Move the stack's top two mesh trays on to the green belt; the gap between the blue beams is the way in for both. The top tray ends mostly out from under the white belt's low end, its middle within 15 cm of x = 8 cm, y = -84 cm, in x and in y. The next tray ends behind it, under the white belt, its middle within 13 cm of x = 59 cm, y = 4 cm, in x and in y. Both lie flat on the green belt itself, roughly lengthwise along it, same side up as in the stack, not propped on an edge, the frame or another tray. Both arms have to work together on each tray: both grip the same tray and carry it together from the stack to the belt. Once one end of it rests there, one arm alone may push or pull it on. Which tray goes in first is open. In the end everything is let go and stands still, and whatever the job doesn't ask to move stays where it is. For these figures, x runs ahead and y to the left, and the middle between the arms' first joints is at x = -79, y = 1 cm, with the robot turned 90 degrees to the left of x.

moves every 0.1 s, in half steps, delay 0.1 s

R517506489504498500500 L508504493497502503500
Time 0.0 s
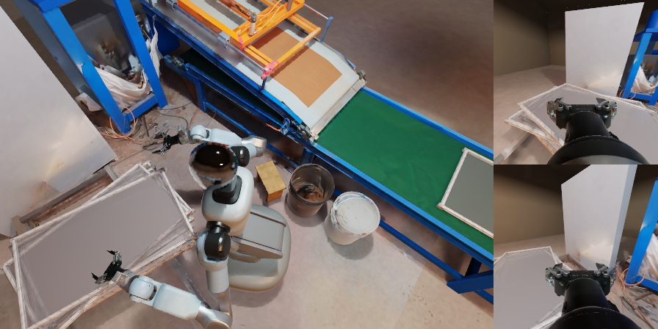C558 R359808473404527492491501600103e520816475 L327811313414529542543496590104e475816253

R537510479510498503500 L516508487493504505500
R570520455517494504489e594454486 L530520473484508509489e548442457
R598528437522492506489e624436470 L541524462478510515489e564432455
R613540427527490504482 L549540457474512517482
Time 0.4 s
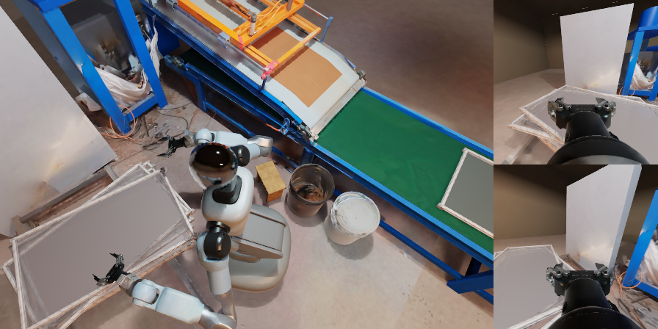C558 R371811466403524492489488599095e534810470 L332812309414525545548509587095e482810249

R616544424528490506488 L551546456474512517488
R616546424533490506481 L548550453471512518481
R614552424535490506487 L546552454470512521487
R608558425538490509478 L543556457467514524478
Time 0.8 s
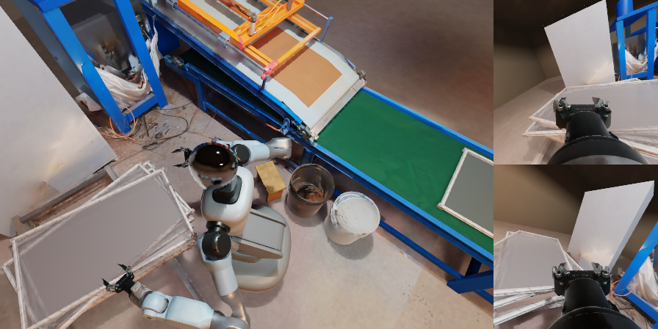C558 R394820451402520491484462591074e557795455 L341820301415521549553536577074e494803247

R604564426540490510484 L542562460465516527484
R594572432542492509478 L535568463462516530478
R582578441545492510485 L530574467461514533485
R564578451545494510488 L521572477462514535488
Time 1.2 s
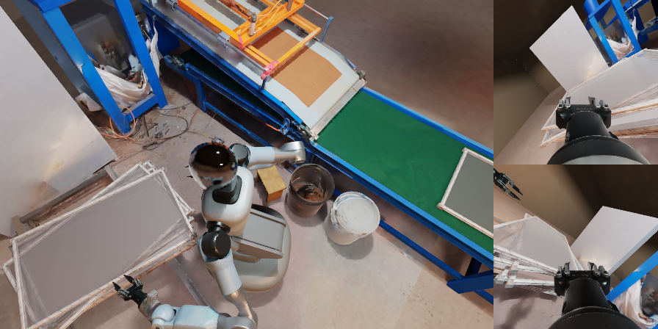C558 R413832437401513489483431570049e568785439 L349832295417515554549568555049e499803250

R551580460545494510494 L512572482462512535494
R534574467546494514500 L504568488463512536500
R523574476548496513500e488536492 L500566494465512537500
R512572480548498513500e481540516 L490564497466510539500
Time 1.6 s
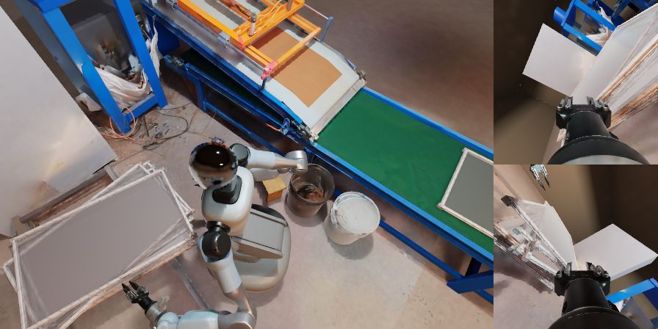C558 R420846429401507489489409539043e568790428 L351845293421509560530592526044e497811255

R505572481551496514500 L487564501466510539500e449516492
R492576486544496513500 L486572508470510533500e442512489
R484584493536498509500e461566520 L482580509473508528500
R483570496524500506500e464552529 L483572511483504517500
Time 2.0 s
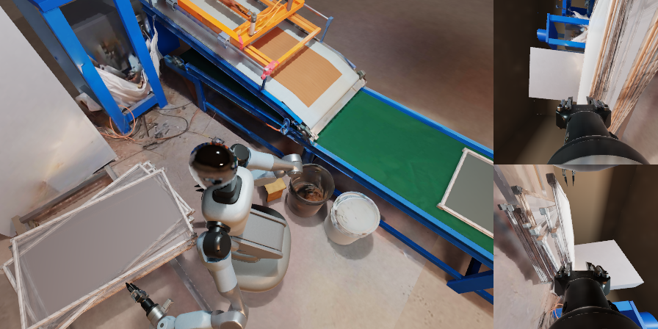C558 R419860426401501488498400507043e564799430 L348859295424502565504600501044e488816256

R487558494512498502500 L483554507495500509500e454500488
R494530496 L493530503e472488479
R498512501 L501516502
hold
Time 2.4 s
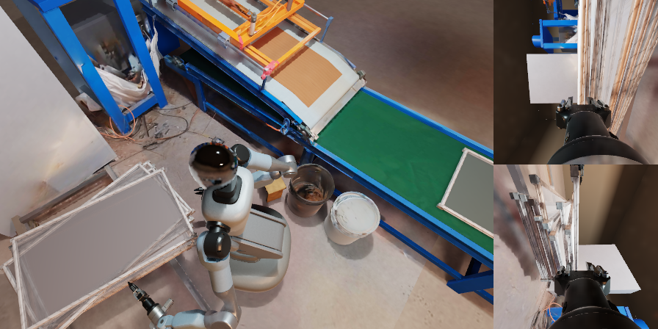C558 R418867426401501487499400502043e559805433 L347866296424501565500600499044e481818256

hold
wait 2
L490504506
L480510514
L466514529e462498491
